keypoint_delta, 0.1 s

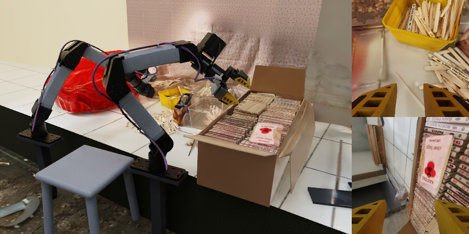R 216 308 945, 79 54 -30, -51 84 17, 56. L -139 510 1546, 44 68 59, 79 3 -62, 28. Camera 614, 0 38 92, 100 0 0

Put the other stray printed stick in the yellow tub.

R500500500503496499498504501 L490468470506481519492486515
